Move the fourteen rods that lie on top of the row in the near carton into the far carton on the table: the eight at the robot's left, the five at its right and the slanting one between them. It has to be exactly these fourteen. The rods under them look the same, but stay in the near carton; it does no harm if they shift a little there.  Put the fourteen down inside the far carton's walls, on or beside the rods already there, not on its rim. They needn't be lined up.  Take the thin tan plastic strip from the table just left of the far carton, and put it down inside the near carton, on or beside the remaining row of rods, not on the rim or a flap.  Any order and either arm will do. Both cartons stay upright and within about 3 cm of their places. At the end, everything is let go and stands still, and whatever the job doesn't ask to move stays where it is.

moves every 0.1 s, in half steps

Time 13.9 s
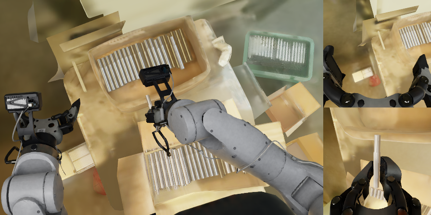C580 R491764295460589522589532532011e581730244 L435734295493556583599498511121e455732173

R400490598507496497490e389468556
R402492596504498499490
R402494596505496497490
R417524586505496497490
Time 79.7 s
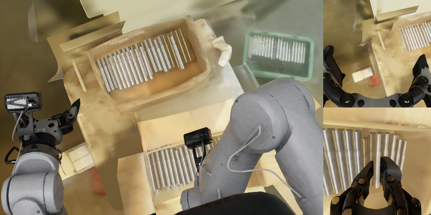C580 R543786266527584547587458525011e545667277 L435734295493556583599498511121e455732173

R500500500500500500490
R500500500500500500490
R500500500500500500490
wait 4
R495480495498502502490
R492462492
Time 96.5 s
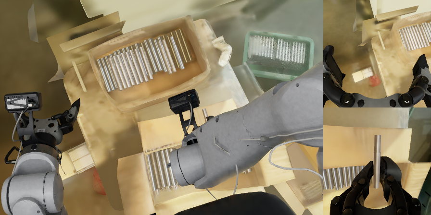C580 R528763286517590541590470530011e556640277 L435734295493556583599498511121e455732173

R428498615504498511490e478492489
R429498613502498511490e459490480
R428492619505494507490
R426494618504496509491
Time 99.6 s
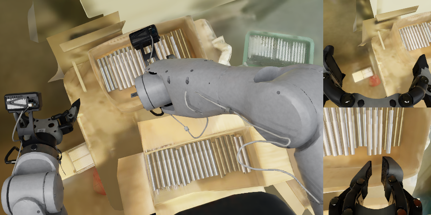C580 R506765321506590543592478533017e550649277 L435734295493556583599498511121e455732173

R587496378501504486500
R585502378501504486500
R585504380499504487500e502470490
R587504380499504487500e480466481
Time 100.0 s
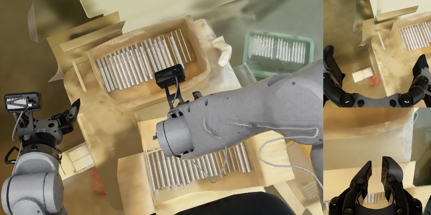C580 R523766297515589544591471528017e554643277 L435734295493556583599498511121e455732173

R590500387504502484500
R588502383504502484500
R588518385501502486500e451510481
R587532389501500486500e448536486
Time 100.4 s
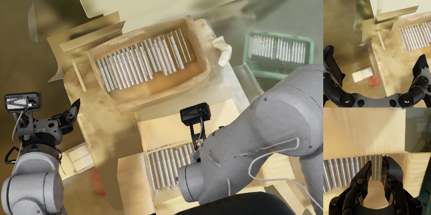C580 R540767276524585546590462523017e548644275 L435734295493556583599498511121e455732173

R582562420501498488500
R569590442497498493500
R548578468e511600523
R529554480e529580525
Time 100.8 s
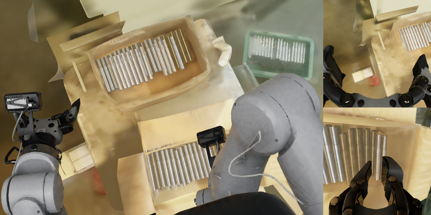C580 R551781266527584547588458524017e544659276 L435734295493556583599498511121e455732173

R517530489
R510510494
hold
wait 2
R505506503
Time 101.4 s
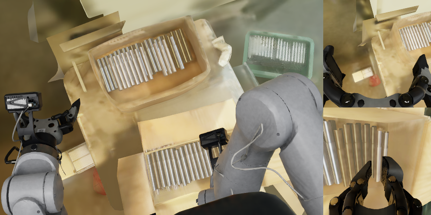C580 R552784266527585546588458524017e546664278 L435734295493556583599498511121e455732173

R508514508
R508514508
R507512506e522518511
R503508503e522516511
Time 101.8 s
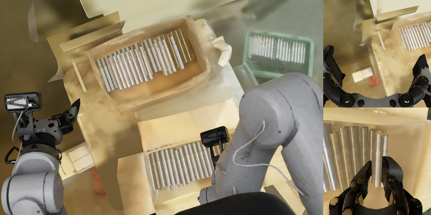C580 R553786267528584546587458524017e548666279 L435734295493556583599498511121e455732173

R504506499
R500502500500502500484
R500502500500502500484
R500502498500500500491
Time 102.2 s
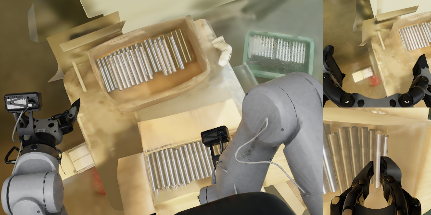C580 R554786267528584546588458524010e550666279 L435734295493556583599498511121e455732173

R500500498500500500491
R500500498500500500491
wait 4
R497482495498500500491
R492464492496502501491
R480426489493502503491
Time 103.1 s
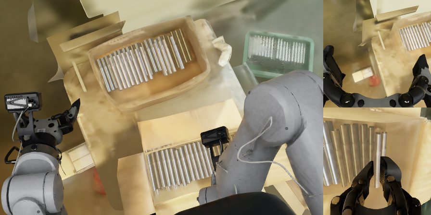C580 R553781265528585544588458524010e551661279 L435734295493556583599498511121e455732173

R474396488491504504491
R451398517494502509491
R433412548495500511491e530386478
R419450584499498512491e515420479
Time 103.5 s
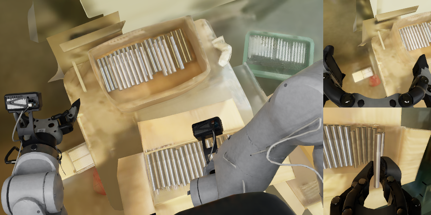C580 R543764269525589537590464526010e556643278 L435734295493556583599498511121e455732173

R413478611506494512491
R413494618506496512491
R417498612503498513491e484490490
R417500610501498513491e462486479
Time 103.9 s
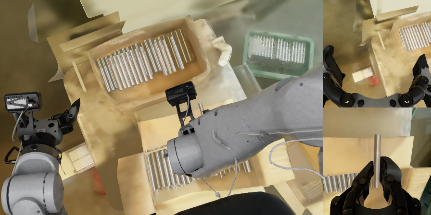C580 R525763290515591538591472530010e556639277 L435734295493556583599498511121e455732173

R420494617506494508491
R417496619506494510491
R417500612502494511491
R419500611502496509491e461534493
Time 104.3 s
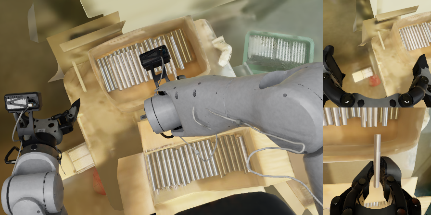C580 R509763312507591540592478534010e549643275 L435734295493556583599498511121e455732173

R417500612504496509491e458546494
R425528602504496509491
R438558590501498506491
R466582552
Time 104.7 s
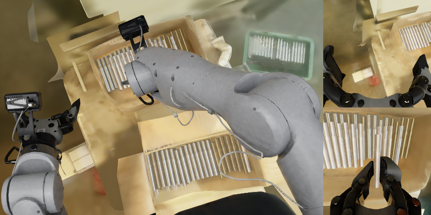C580 R495770332502591541592483536010e542657275 L435734295493556583599498511121e455732173

R484586525e490606500
R497570503e502580500
R500548500
R501520504
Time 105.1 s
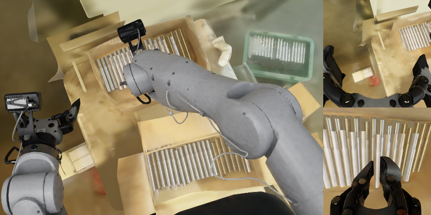C580 R494782333502592540592483536010e541671274 L435734295493556583599498511121e455732173

R501506504
hold
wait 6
R500500500498500500514
R500500500498500500506
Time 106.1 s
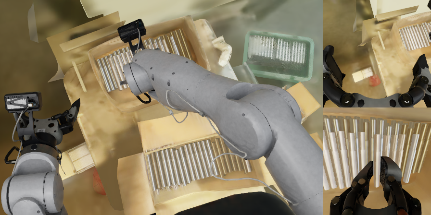C580 R494782334502592540592483536015e541672274 L435734295493556583599498511121e455732173

hold
hold
hold
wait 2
R501480494
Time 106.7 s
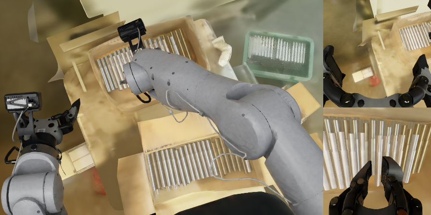C580 R494782333502592540592483536016e541671274 L435734295493556583599498511121e455732173

R503460488
R517426471
R531406456502502498500
R557428431503504495500
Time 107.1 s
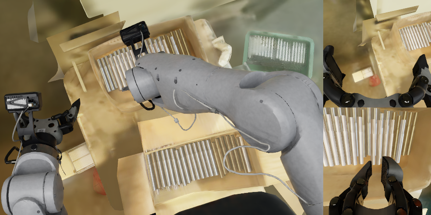C580 R498769326503591541592481535016e546656277 L435734295493556583599498511121e455732173

R575460413504504491500e553428512
R587488397501504488500
R585496398500504490500
R585502398500504490500e515464495
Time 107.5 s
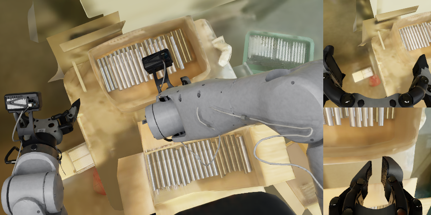C580 R515766307512589544591473531016e554646278 L435734295493556583599498511121e455732173

R587502397500504490500e495462487
R588498403503502486500
R589500399503504486500
R587502399501504488500e466482478
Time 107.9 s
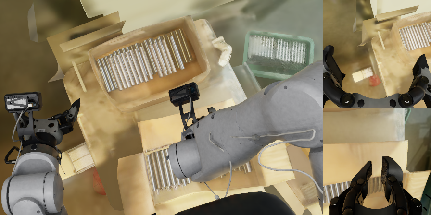C580 R532766287520587545590466526016e552642276 L435734295493556583599498511121e455732173

R585502396501502488500e455488473
R588516411503500486500
R588540411501500488500
R574566435500500492500
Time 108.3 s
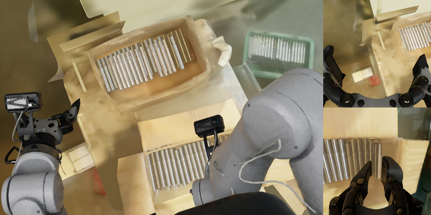C580 R549771270526585546589460523016e545647274 L435734295493556583599498511121e455732173

R560584454497498493500e506614528
R540568476e530598531
R529550480
R512524492
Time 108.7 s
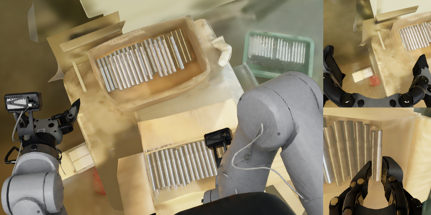C580 R556783265528584546587458524016e547662278 L435734295493556583599498511121e455732173

R504508499
hold
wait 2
R505506507502502500500
R506512510
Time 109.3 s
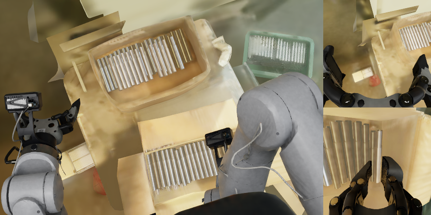C580 R556784266528584546587458524016e547664278 L435734295493556583599498511121e455732173

R506512508e526516512
R505510505e528516513
R504508501
R502504500
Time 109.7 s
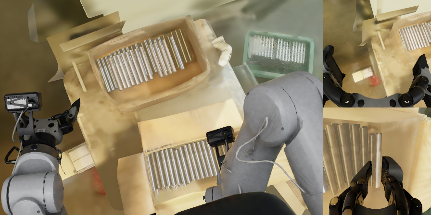C580 R557786267528584546588458523016e550667280 L435734295493556583599498511121e455732173

R502502500500502500484
R502500500500502500484
R500500500500500500491
R500500500500500500491
R500500500500500500491
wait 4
R497482497498502502491
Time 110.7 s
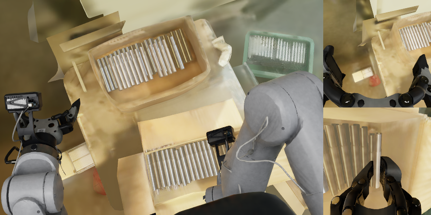C580 R557786267528584546588458523011e551665280 L435734295493556583599498511121e455732173

R492462492496502501491
R482422488493502503491
R473392484491504504491
R449396515492502508491
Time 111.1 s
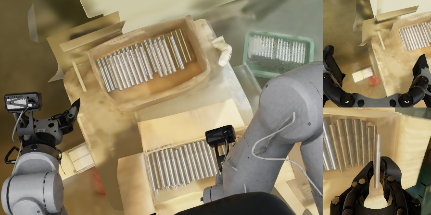C580 R553771264528587540589461524011e554651279 L435734295493556583599498511121e455732173

R427414549495498511491
R413452585501498513491e510422476
R404482603503496513491e485452476
R406492616506494510491
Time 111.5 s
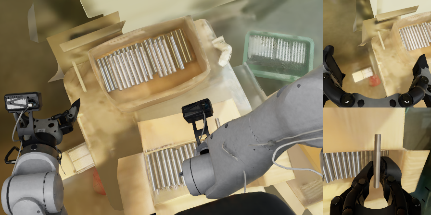C580 R536763280520590539591468528011e557638276 L435734295493556583599498511121e455732173

R409496610504494509491
R408498604502496511491e465496484
R411498603502496511491e448496476
R409494612506492510491
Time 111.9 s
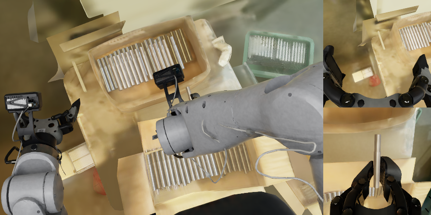C580 R517763301511591539591475532011e551639274 L435734295493556583599498511121e455732173

R407496610506494510491
R408500604504496509491
R407502602502496509491
R416528598500496508491
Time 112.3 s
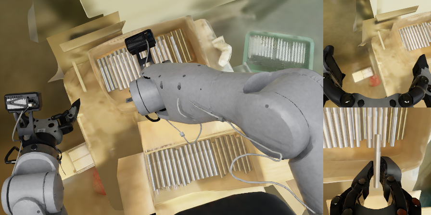C580 R499763322504591541592480535011e544648274 L435734295493556583599498511121e455732173

R424552591502496509491
R455578553
R479588522498500500491e490610500
R494572501e502584500
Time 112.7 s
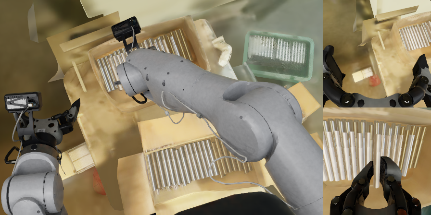C580 R491777333502591541591482537011e539667273 L435734295493556583599498511121e455732173

R498550498
R500522500
R500508500
hold
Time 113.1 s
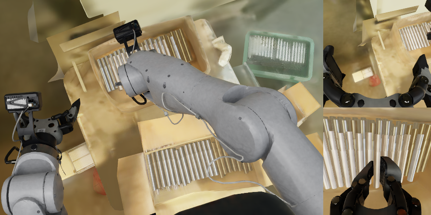C580 R491782333502592540592483536011e539673273 L435734295493556583599498511121e455732173

hold
hold
R498498500500500500514
R498498500500500500506
hold
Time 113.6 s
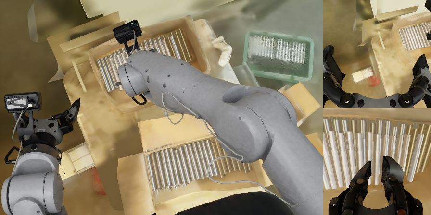C580 R491782333502592540592483536018e539673273 L435734295493556583599498511121e455732173

hold
hold
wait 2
R500482498
R501466496
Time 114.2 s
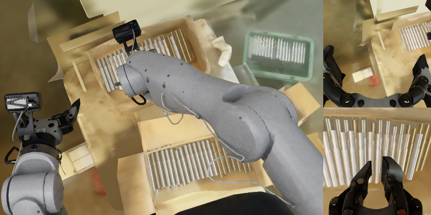C580 R491779332502592540592482536017e540670273 L435734295493556583599498511121e455732174

R506428491 L503510507494498499460
R513400487500500502500 L507520514489496495460
R550398487505500507500e579386531 L518538531478492491460
R589414486508500510500e610390531 L523554544468486487460
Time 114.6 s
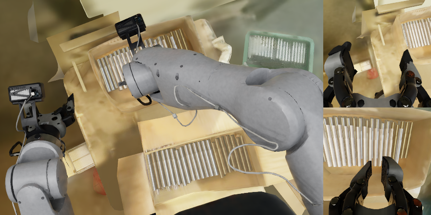C580 R497762330499590543592484536017e549652277 L436741299491567574598495517071e456732182

R620448478505500513500 L530564558465486484460
R630468479505500513500 L531572562461486481460
R637482476505504513500 L526588567462488479471
R636482478507504514500 L521598570464488477484
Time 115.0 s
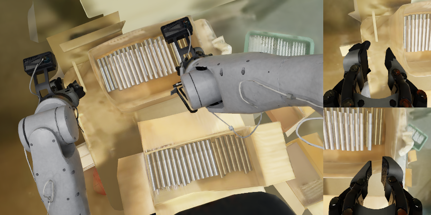C580 R521756326490587548593491536017e574639280 L441758311495585552595488529022e457729204

R637484476507502514500 L502608562473490484495
R637484476507502514500 L487610558482494490500
R630484479505504513500 L481602545489496493500
R622484479505506513500 L484584535493498494500
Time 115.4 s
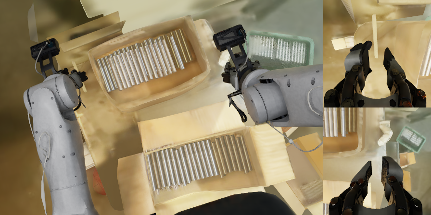C580 R547752322482583553593497536017e596633276 L439780322499591542593485535020e456723218

R589488486504506509500 L488558524
R560494487503504507500 L491536514
R526496496 L494514509
R512500494e501496496 L495504503
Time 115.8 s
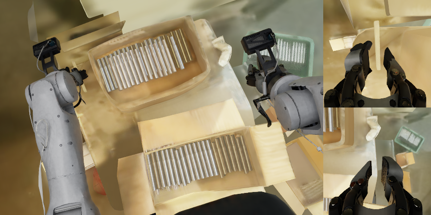C580 R558751321480581556594500534017e606631271 L438786324500592540592484535020e454720222

Re494496501 L497498503
hold
hold
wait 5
L502510500
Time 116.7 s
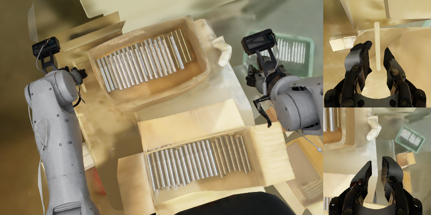C580 R557751320479581555594501534017e606630271 L438786325500591541592484535020e454720222

L504520501
L506526499
L508526502
L508518502
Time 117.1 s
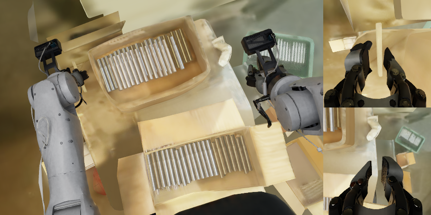C580 R557751320479581555594501534017e606630271 L438791325500591541592485535020e454719223

L508510500
L506504501
L506502501
L506500501498500500491
